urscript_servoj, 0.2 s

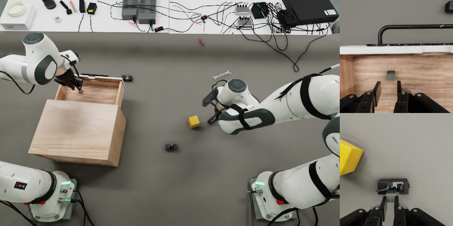R joints 24 7 10 -152 -3 159 -7, 344 -282 56, 0 0 -100, 71 -70 0, 16. L joints -12 -4 3 -142 0 139 -4, 462 449 176, 0 -1 -100, -8 -100 1, 30. Camera -54 -17 1074, 39 -1 -92, 0 -100 1
servoj([0.4225, 0.1167, 0.1691, -2.6569, -0.0563, 2.7741, -0.1264]) # right
rq_move(208) # right
servoj([-0.2009, -0.0680, 0.0444, -2.4834, -0.0010, 2.4217, -0.0764]) # left
rq_move(168) # left

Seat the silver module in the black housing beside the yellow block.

servoj([0.4216, 0.1297, 0.1586, -2.6506, -0.0760, 2.7798, -0.1229]) # right
rq_move(255) # right
rq_move(166) # left
